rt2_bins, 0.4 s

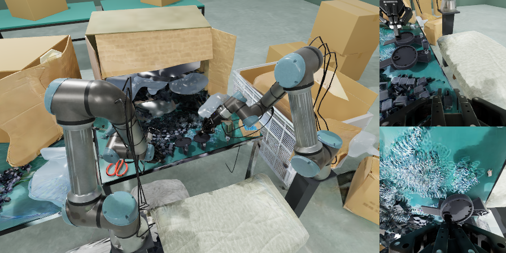R 416 -14 56, 10 70 -71, -99 14 0, 1. L 335 238 22, -26 -66 -71, -93 37 0, 27. Camera -512 412 1005, 70 -27 -66, -36 -93 0

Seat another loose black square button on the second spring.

0 128 128 128 128 128 128 254 128 128 128 128 128 128 254
